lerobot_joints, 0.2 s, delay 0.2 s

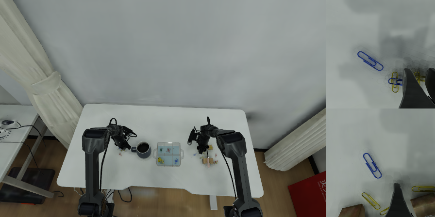R joints 13 145 -84 0 36 -59, 392 -203 17, -4 -1 -100, 96 -28 -4, 48. L joints 0 138 -75 3 32 26, 377 297 18, -4 0 -100, -50 -86 2, 20. Camera -84 10 1135, 57 3 -82, 4 -100 -1
{"right_j1.pos": 13.3, "right_j2.pos": 145.2, "right_j3.pos": -84.3, "right_j4.pos": -0.1, "right_j5.pos": 35.7, "right_j6.pos": -59.4, "right_grip.pos": 48, "left_j1.pos": -0.1, "left_j2.pos": 138.1, "left_j3.pos": -75.2, "left_j4.pos": 2.6, "left_j5.pos": 31.6, "left_j6.pos": 26.2, "left_grip.pos": 20}

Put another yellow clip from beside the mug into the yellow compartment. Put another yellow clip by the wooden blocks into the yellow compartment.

{"right_j1.pos": 13.5, "right_j2.pos": 146.5, "right_j3.pos": -84.6, "right_j4.pos": -0.9, "right_j5.pos": 33.3, "right_j6.pos": -58.6, "right_grip.pos": 47, "left_j1.pos": 0.0, "left_j2.pos": 139.3, "left_j3.pos": -75.9, "left_j4.pos": 2.8, "left_j5.pos": 30.8, "left_j6.pos": 26.3, "left_grip.pos": 17}
